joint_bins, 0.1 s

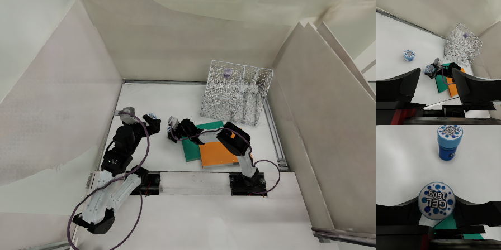R joints 53 123 66 32 -13 -6, 299 157 32, 34 85 -41, 93 -37 1, 68. L joints -23 31 52 -34 -9 -32, 218 225 311, 95 -23 -22, -10 -86 50, 88. Camera -164 51 966, 49 -1 -87, 0 -100 1

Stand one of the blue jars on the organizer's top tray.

128 127 128 125 127 128 101 128 128 128 128 128 128 255
